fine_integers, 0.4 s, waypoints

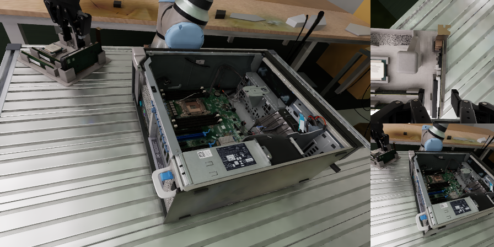R 97 -338 120, 0 0 -100, 71 71 0, 45. Camera 747 -278 470, -58 36 -73, 32 93 20
9704,-33785,12017,-12026,-28981,-36,4538

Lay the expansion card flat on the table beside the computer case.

9840,-33712,5428,-12002,-28995,-38,4502
